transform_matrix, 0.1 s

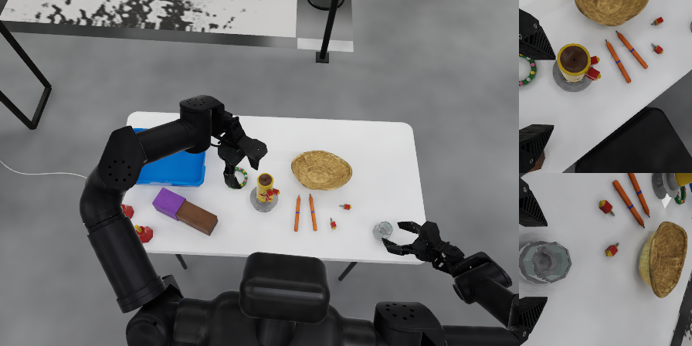R 390 -417 57, 49 51 -71, 72 -69 -1, 83. L 460 108 266, -13 -24 -96, -84 55 -2, 78. Camera -26 35 1298, 44 3 -90, 9 -100 1
right matrix: 0.491 0.724 0.485 0.390 0.509 -0.690 0.515 -0.417 0.707 -0.006 -0.707 0.057; gripper: 0.083
left matrix: -0.532 -0.836 -0.130 0.460 -0.802 0.547 -0.240 0.108 0.272 -0.024 -0.962 0.266; gripper: 0.078

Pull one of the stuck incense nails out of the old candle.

right matrix: 0.491 0.723 0.486 0.390 0.509 -0.691 0.514 -0.417 0.707 -0.005 -0.707 0.057; gripper: 0.084
left matrix: -0.663 -0.729 -0.171 0.475 -0.699 0.685 -0.206 0.088 0.267 -0.017 -0.964 0.260
